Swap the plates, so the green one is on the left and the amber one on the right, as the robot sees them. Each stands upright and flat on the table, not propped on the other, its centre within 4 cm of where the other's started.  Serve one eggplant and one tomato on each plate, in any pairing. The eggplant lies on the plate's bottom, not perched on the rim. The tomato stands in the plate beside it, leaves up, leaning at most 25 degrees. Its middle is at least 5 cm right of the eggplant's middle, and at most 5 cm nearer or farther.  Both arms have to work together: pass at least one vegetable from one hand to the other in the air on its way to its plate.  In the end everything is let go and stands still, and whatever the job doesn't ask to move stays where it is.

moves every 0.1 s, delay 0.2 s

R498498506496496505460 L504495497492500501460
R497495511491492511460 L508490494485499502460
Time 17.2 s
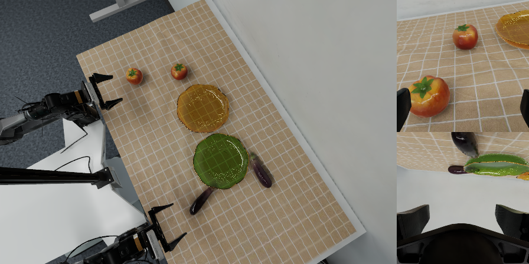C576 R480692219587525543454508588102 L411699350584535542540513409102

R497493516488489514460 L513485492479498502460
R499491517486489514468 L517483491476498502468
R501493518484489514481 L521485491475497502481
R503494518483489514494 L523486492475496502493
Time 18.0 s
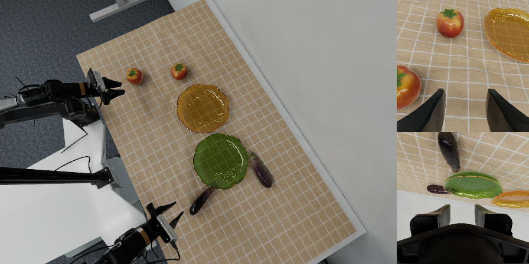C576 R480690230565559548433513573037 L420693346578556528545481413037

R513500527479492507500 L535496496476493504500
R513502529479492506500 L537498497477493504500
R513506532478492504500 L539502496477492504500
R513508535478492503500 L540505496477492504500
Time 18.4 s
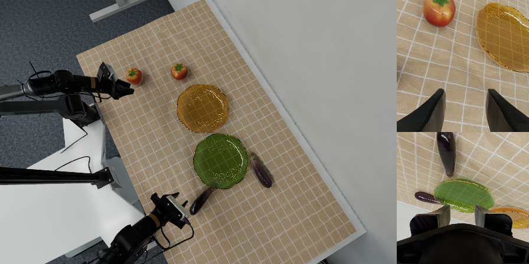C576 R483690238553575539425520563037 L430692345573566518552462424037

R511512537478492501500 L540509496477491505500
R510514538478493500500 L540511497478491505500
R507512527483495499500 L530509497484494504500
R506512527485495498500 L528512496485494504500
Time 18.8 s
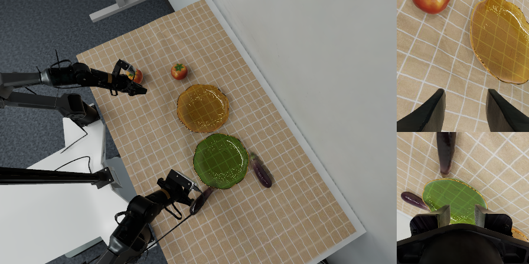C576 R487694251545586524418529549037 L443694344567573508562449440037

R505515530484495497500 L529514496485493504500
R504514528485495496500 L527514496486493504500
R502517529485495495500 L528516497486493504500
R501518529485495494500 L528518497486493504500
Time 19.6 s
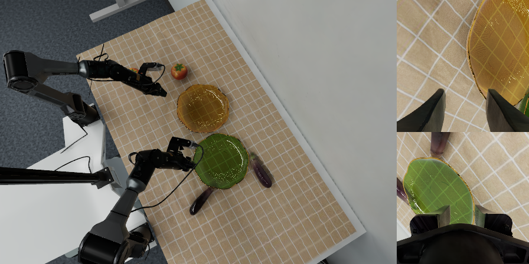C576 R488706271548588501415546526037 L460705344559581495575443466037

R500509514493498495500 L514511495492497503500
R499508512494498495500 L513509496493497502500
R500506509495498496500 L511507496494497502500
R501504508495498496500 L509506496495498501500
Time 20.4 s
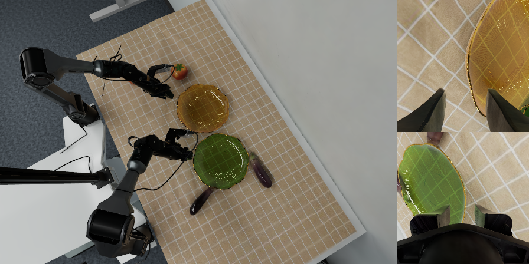C576 R486712278553585494417553517037 L465712343555583490580444478037

R501501504497499497500 L506502496497499501500
R502499501498500498500 L504501496
R502498500 L503500496
R502498500 L503500497
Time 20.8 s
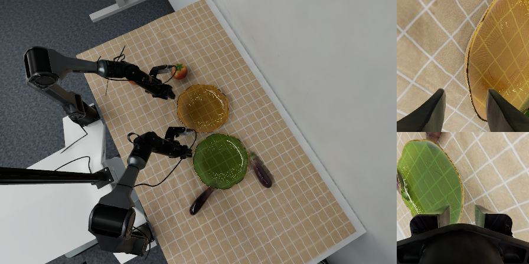C576 R486713279554584492417554515037 L467713343555583489581445481037

R502498500 L503500497
R502498500 L502500496
L501500497
L501500498
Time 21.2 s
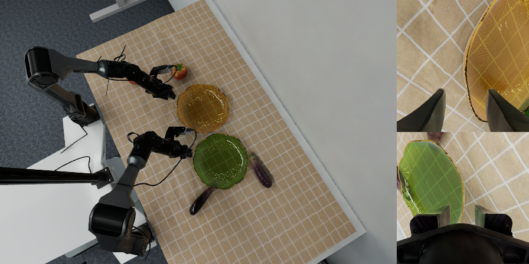C576 R486713279555583492418555514037 L467713343554583489581444482037

hold
hold
hold
hold
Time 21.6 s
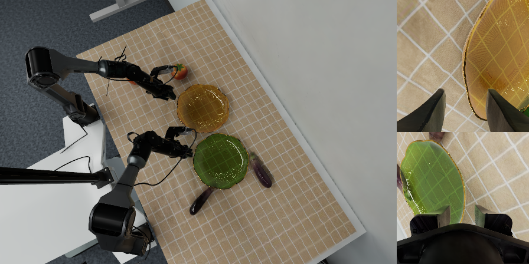C576 R486712279555583491418556514037 L468713342554583488581445481037

R507513500 L507513499
R512523499 L512523498
R515529499 L516527499
R513524497 L514519501
R511520497 L513514503
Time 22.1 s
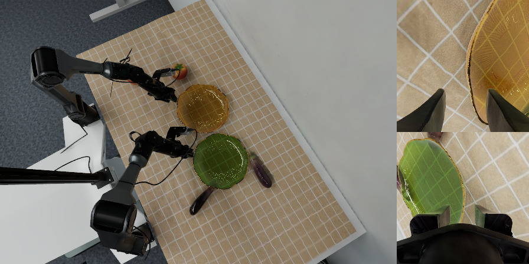C576 R488716280556583491419556514037 L469718341552584487582446481037

R510517497 L512511503
R509516497 L511511503
R508515496 L509509503
R507513496 L508508503
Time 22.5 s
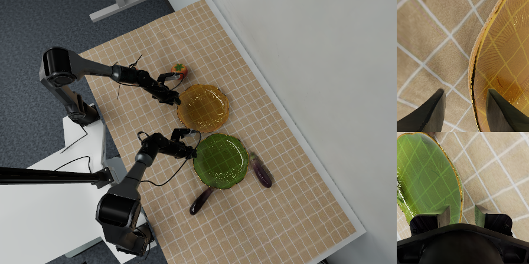C576 R491722280556583491419556514037 L473724340553584486582446481037

R506512497 L507507503501499498500
R506511497 L507506503
R506511497 L506506503
R506510496 L506505503
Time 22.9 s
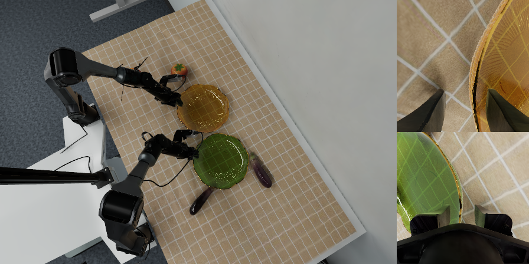C576 R493725279556583492419557514037 L474727340553584486581445481037

R504508496500500501463 L504503503501499499464
R502506496500500501463 L503501504501499499464
R501504496500500501479 L502500504501499499479
R500504497 L501500503
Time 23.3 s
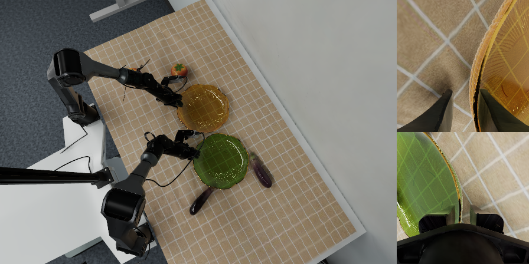C576 R494727279556582492419557514013 L476729340554583486581445481014

R500502498 L498502503
R500502498 L498503503
R500502498 L498502503
R501502498 L498502502
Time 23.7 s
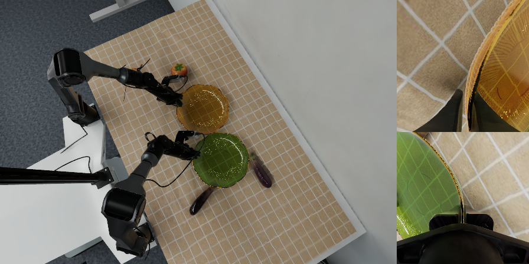C576 R495728279556582491419557514004 L477728340555583486581444482005

R501502498 L498502502
R500502498 L498502502
R500502498 L498502502
R500501498 L498502502
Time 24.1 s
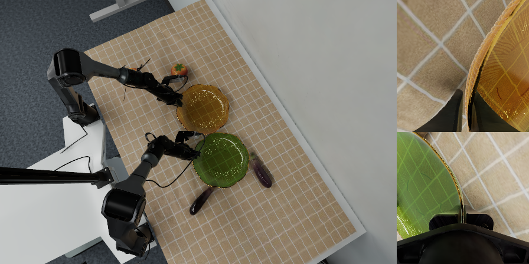C576 R495728279556583492418556514004 L477728340555582486580443482005

R500501498 L498502501
L498502501
L498502501
L499502501
L499502501
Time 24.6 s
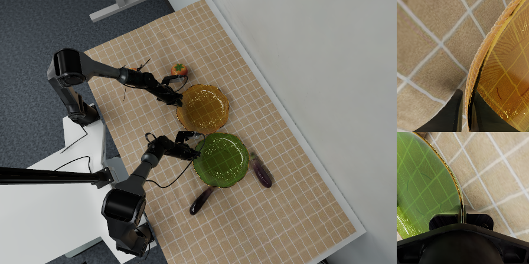C576 R495728279555583492418556514004 L477728340555582486580443482005

L499502501
L499502501
L499501501
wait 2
L500489500
L502477499
L501464505499497500496
L502453510498494499496
L505454507496494498496
R501489500 L506449516495487497497
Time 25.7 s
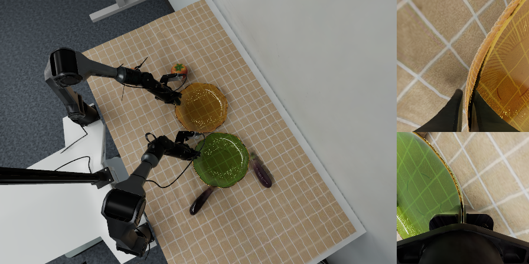C576 R495728279555583492418556514004 L474726342552585490583447482005

R501477501 L503447525496481498497
R499469512500497499497 L501448531496478498497
R497461526501495499497 L500451532497477498497
R496458536503493498497 L500457527498481497497
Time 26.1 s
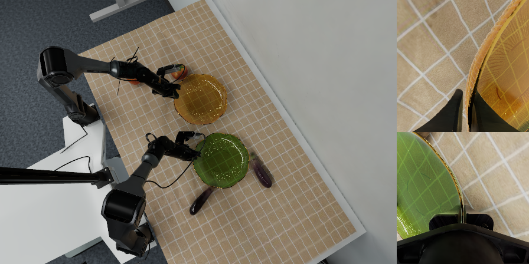C576 R494727278554584491417555512004 L473717348550586495586449494005

R493463544504490498497 L499460524499482497497
R489471548504489498497 L498461523499483496497
R488476551503488498497 L498460525500483495500
R489481541503490498497 L500464520500486495500
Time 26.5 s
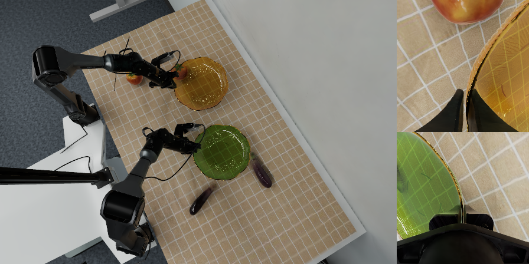C576 R494719286554584494416554506004 L471710357549587505587451512004

R487482541503489498497 L500463520501486495500
R485482544503489498497 L499461522501485494498
R483481550503488498497 L497459525501483494498
R485481542504489498497 L498461521501485494498
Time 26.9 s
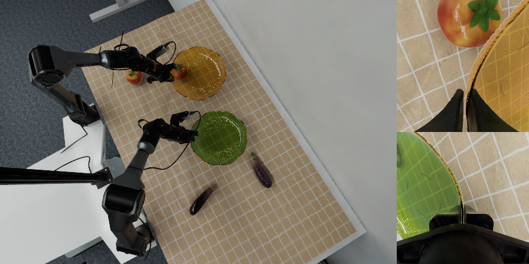C576 R491718298554584500416554496004 L469706363547587513584451523004

R482482541504489498497 L498462520502486494498
R480482543504488498497 L497462520502486493498
R477482548504487499497 L496460522503485493498
R479482541504488499497 L498463519502487493498
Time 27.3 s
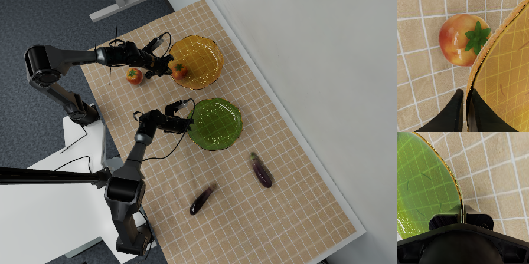C576 R487718310554584506417554486004 L467701370546587521580450534004

R478489538504488498497 L500467512502491493498
R478495537505489498497 L502472507501495494498
R478498537505489498497 L503474504501497495498
R480496534505490498497 L503475503501497495498
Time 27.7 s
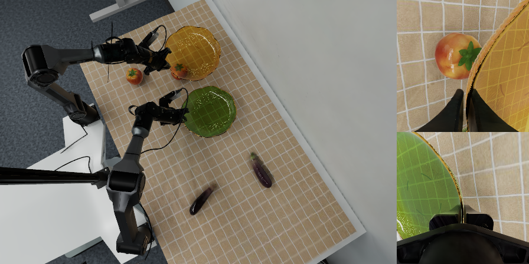C576 R482719320552584512419554476004 L466698374545585527575448541004

R485496527506493498497 L503475503501497495498
R489495520506495499497 L503475503501497495498
R492495516507497499497 L503479502500498495498
R493494515507498499497 L502486502500499497498
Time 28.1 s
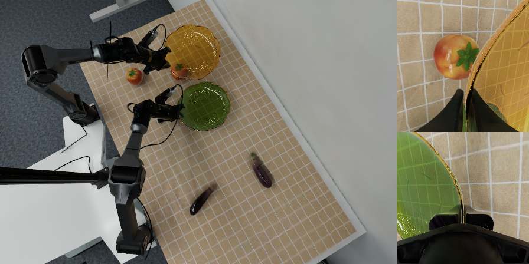C576 R478725326551584515422553468004 L466696375545585528574447541004

R494493513506498499497 L501494501
R494494512505498498497 L500499499
R494496511504498498497
R494498511504498498497
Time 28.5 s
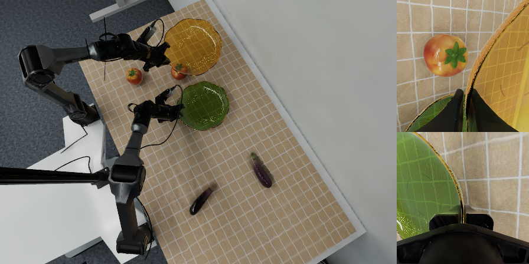C576 R477727327551584517422554469004 L467691376548583529572444541004

R494500509503498499497
R493499509503498499497
R493498508502498499497
R493498507502498499497
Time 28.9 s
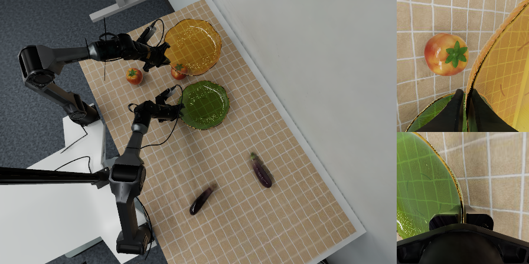C576 R478728328552584519422555470004 L467691375548583529572444542004

R493498507502497499497
R493498507502497499533
R493498506502497499533
R493497505501498500523
